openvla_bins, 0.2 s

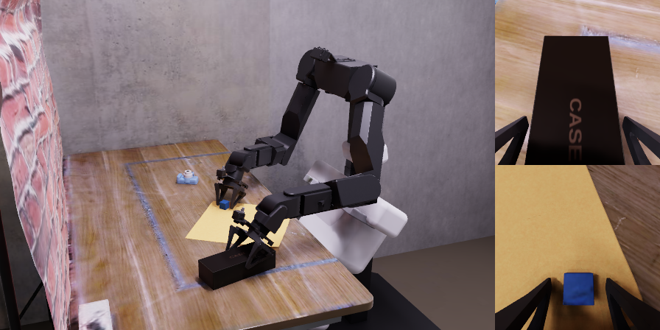R -80 140 1876, -32 93 -19, -84 -18 51, 57. L -24 256 1462, -59 80 -13, -56 -28 78, 98. Camera 791, 0 -94 -34

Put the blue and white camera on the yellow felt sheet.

130 121 130 129 128 128 149 128 128 128 128 128 128 254
